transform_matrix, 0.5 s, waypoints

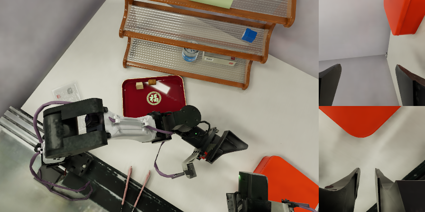R 165 -260 71, 19 -28 -94, -82 -57 0, 22. L 301 -169 151, -4 -99 -12, 2 12 -99, 86. Camera 150 -2 761, 23 14 -96, 51 -86 0
right matrix: 0.537 -0.821 0.195 0.165 -0.773 -0.571 -0.276 -0.260 0.337 -0.003 -0.941 0.071; gripper: 0.022
left matrix: -0.999 0.017 -0.039 0.301 0.041 0.122 -0.992 -0.169 -0.012 -0.992 -0.123 0.151; gripper: 0.086

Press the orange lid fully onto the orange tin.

right matrix: 0.534 -0.817 0.216 0.169 -0.758 -0.576 -0.305 -0.262 0.374 -0.001 -0.927 0.055
